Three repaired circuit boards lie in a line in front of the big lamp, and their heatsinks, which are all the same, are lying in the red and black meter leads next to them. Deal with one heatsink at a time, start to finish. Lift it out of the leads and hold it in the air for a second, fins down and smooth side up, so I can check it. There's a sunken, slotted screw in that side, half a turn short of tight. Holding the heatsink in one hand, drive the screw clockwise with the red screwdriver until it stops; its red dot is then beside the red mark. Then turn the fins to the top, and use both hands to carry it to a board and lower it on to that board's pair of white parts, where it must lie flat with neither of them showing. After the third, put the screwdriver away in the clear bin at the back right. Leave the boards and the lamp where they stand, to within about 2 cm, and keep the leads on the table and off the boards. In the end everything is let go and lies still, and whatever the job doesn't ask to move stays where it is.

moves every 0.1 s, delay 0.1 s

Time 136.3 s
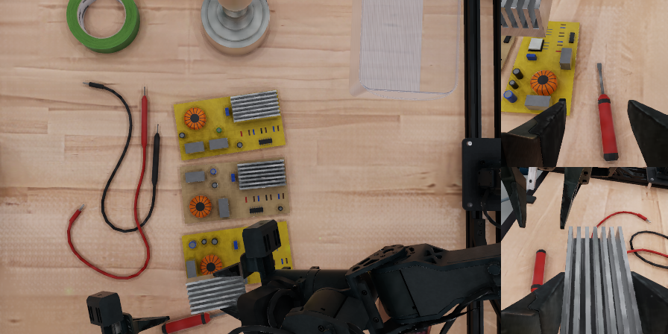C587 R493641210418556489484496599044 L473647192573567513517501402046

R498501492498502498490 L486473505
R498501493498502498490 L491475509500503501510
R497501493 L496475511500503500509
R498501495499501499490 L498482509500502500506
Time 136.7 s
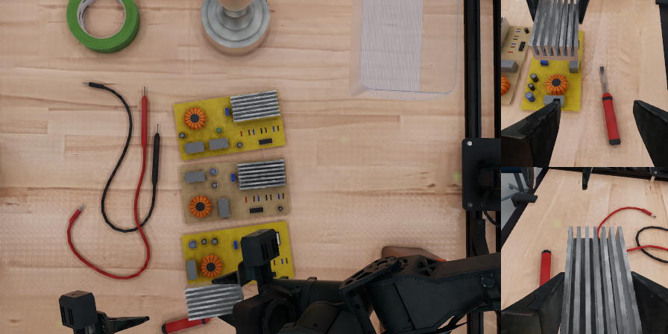C587 R492642207419558489486499599044 L469636196573568510513501401057

R499501497 L505490509
L510494510
R500500499 L511495510
R500500499499501499490 L508496508
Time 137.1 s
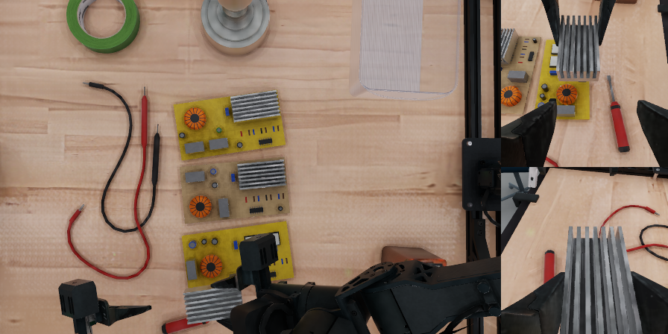C587 R492642206420558489486499599044 L472634199573568510513501401058

R499499498 L506497506
L506499505
L505498503
L504498503
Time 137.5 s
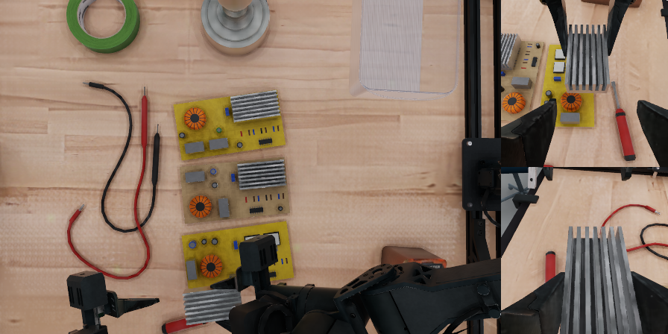C587 R491642206420559490487500599044 L474633201573568510513500401058

L504498503
L504500503
L504500503
L503499502
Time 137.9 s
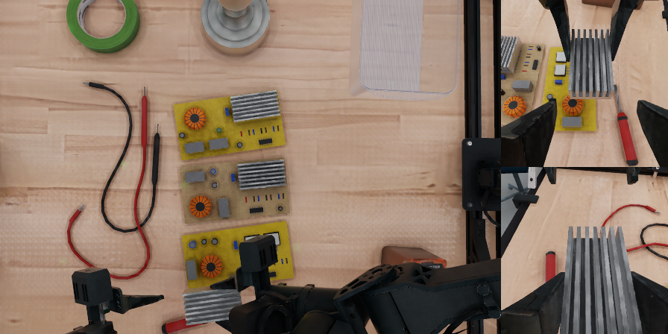C587 R491642206420559490487500599044 L476633203573568509513500401058

hold
hold
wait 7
L503506500500501499500
L508511501
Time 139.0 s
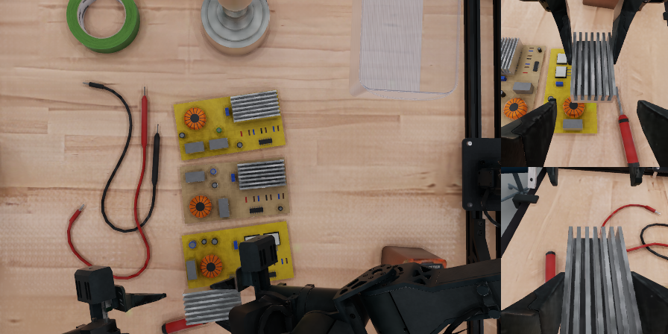C587 R491642206420559490487500599044 L476634203573567509512500401058

L515518501501501498500
L520522503501501497500
L519519502
L517513503
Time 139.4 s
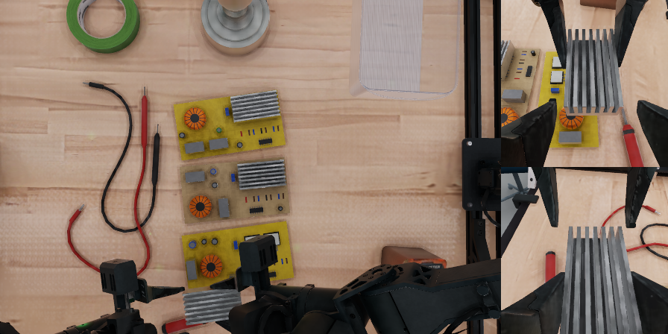C587 R491642206420559490487500599044 L483641204575565509511501401058

L511507501
L507504500
L503501501501500500460
L501500500500500500460
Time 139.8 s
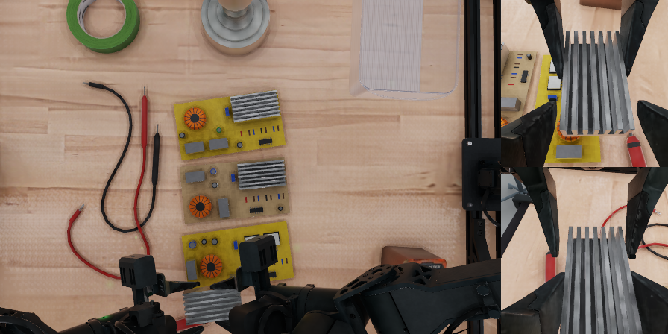C587 R491642206420559490487500599044 L486643204575565509511501401047

L500500500500500500460
L500500500500500500460
L500500500500500500460
L501500500500500500460
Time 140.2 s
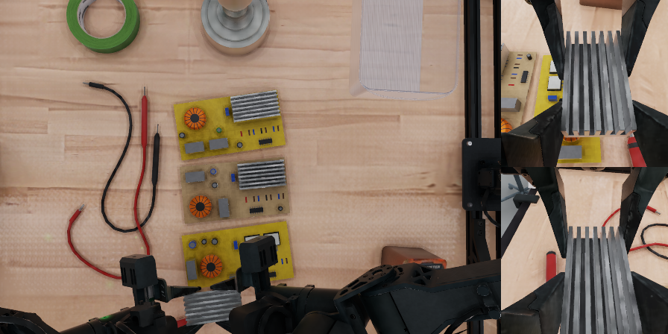C587 R492642205420559490487500599044 L486643204575565509511501401044

R504504503 L504504503
R507508507 L507507506
R515516513500500501490 L515515513
R520521516 L520521517500500501490
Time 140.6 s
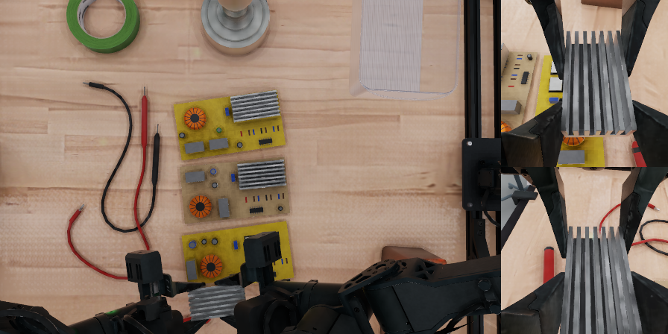C587 R495645208420558489487500599044 L489646206575566509511501401044

R515516512 L515515513
R513515513500500501490 L515514512
R518519515 L519518515500500501490
R518519515500499501490 L518518515
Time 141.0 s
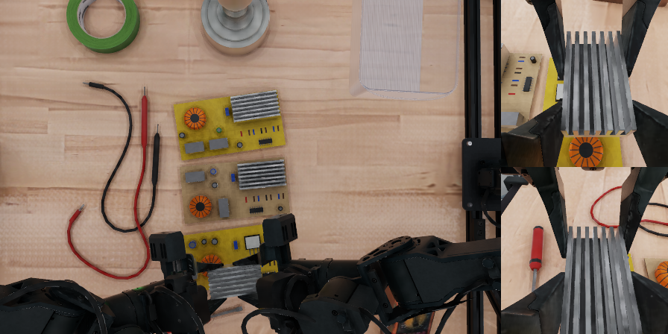C587 R502653214419558489487500599044 L496654213574567509511501401044

R517518515 L518517514499500501490
R518520515499500501490 L519519516
R516518513 L517517513
R511516509 L512515509
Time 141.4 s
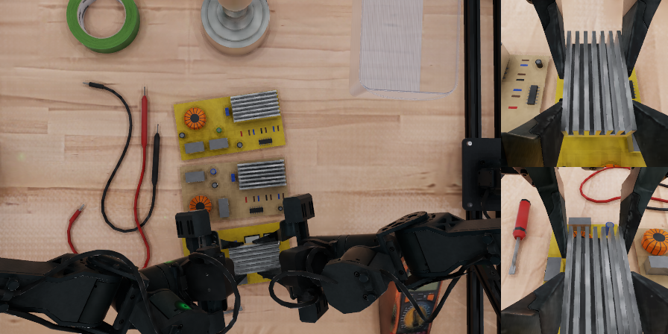C587 R509660220418557489487501599044 L503661219573568508512500401044

R507514506500500501490 L509514507500500501490
R506513505 L508513506
R505509504 L505509504
R502507502 L503508502
